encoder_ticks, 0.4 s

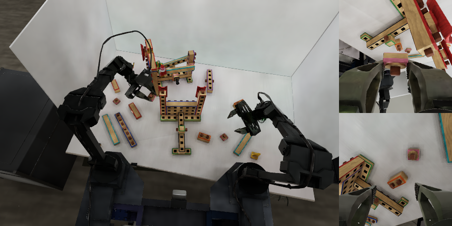R joints -11 -17 53 31 51 26, 248 -240 164, 16 37 -92, -80 -49 -34, 61. L joints -2 5 20 -39 79 132, 320 144 236, -17 -60 -78, 86 -48 18, 31. Camera -197 31 996, 50 3 -87, 7 -100 1
1925,1853,2647,2403,2633,2340,61,2021,2100,2275,1605,2950,3551,31

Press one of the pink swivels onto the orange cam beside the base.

1938,1872,2667,2444,2615,2365,62,1968,2097,2246,1598,2943,3465,0
